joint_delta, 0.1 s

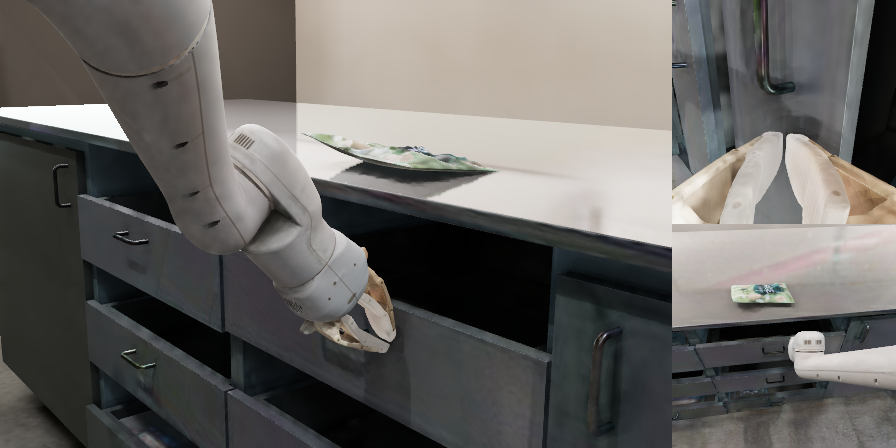R joints -10 25 50 106 -79 37 -3, 623 -74 -170, 70 6 -72, 71 5 70, 0. Camera 113 -742 138, 55 81 -21, 83 -56 0

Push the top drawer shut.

R478469524538500497523500
